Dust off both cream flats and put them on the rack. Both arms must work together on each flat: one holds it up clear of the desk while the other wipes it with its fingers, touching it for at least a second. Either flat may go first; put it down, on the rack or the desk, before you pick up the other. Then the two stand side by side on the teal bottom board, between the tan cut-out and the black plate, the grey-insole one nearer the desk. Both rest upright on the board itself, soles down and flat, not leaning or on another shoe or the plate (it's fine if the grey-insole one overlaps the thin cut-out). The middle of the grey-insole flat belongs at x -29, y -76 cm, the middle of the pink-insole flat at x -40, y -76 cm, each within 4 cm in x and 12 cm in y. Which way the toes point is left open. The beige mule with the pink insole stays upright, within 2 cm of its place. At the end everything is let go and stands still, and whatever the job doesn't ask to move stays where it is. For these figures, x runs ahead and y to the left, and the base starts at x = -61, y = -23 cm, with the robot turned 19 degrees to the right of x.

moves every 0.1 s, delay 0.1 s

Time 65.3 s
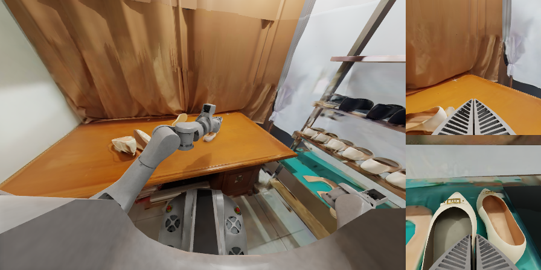C533 R690641313581558513516500401005e560599252 L531570407549521585587498451000e429584291 E500533

R543508521500501504496
R545506519500501504496
R533511515
R522516512501500501496e516493519
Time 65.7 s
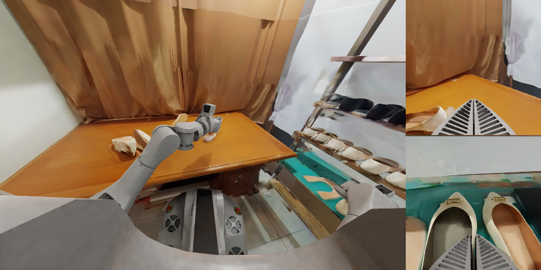C533 R708648320577563511514500401004e576597268 L531570407549521585587498451000e429584291 E500533

R512517505e505496512
R505515504
R502507502
R501502501
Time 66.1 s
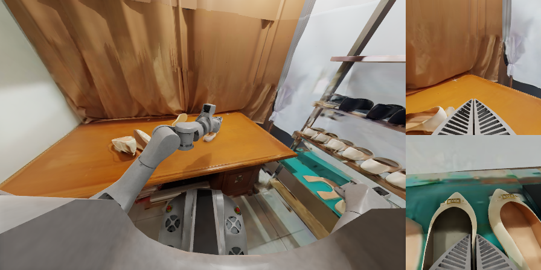C533 R713654322576564511514501401004e579595272 L531570407549521585587498451000e429584291 E500533

hold
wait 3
R499500501499500500523
R499500501499500500523
R500500501499500500517
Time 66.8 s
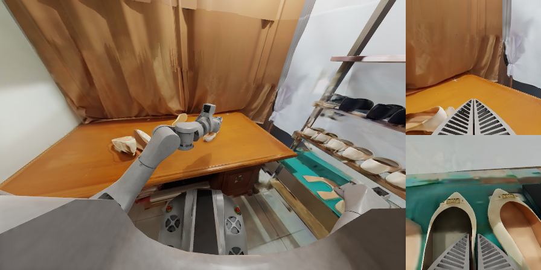C533 R713654322576564511513501401016e579595272 L531570407549521585587498451000e429584291 E500533

hold
hold
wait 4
R493490499
R487480498
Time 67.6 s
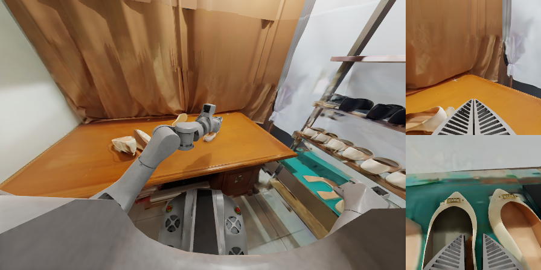C533 R713654322576564510513500401025e579595272 L531570407549521585587498451000e429584291 E500533

R480473499
R477470498502500501500
R468470497502498500500
R461470495501497499500
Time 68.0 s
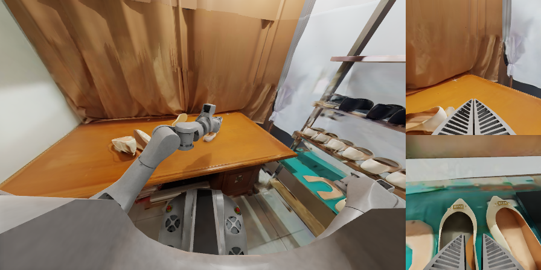C533 R705641321577563511514501401025e572596272 L531570407549521585587498451000e429584291 E500533

R451475495501495498500e458504482
R444478496501493497500e453503471
R447483493501493497500
R453485490500494498500
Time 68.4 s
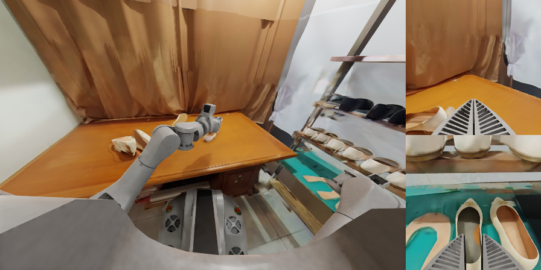C533 R688630322578560517521502402025e560597266 L531570407549521585587498451000e429584291 E500533

R466489490500496498500
R475493492500497499500
R489498493
R496501496
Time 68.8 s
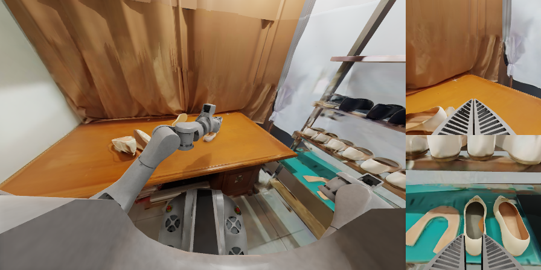C533 R674625320578557524528502404025e549597255 L531570407549521585587498451000e429584291 E500533

R499501498
hold
hold
hold
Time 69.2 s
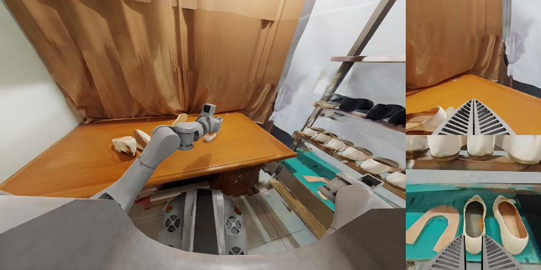C533 R673625319578557524528502404025e548597254 L531570407549521585587498451000e429584291 E500533

hold
hold
hold
hold
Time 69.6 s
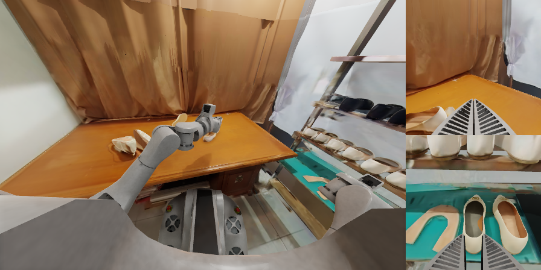C533 R673625319578558524528502404025e548596254 L531570407549521585587498451000e429584291 E500533

hold
hold
hold
hold
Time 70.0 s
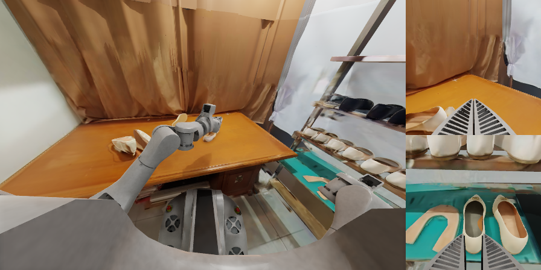C533 R673625319578558524528502404025e548596254 L531570407549521585587498451000e429584291 E500533

done
